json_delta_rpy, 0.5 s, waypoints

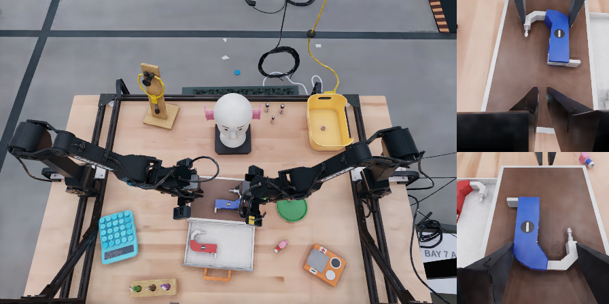R -41 -33 59, 5 71 -71, 100 -7 -1, 64. L -32 87 81, 1 -60 -80, -100 -2 0, 9. Camera -308 -17 1031, 40 2 -91, 1 -100 -1

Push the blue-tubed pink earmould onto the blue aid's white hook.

{"right": {"position": {"x": 0.1, "y": 0.2, "z": 0.1}, "grip": 0.29}, "left": {"position": {"x": 58.4, "y": 58.5, "z": -10.4}, "rotation": {"roll": 1.3, "pitch": -0.1, "yaw": 8.1}, "grip": 0.25}}
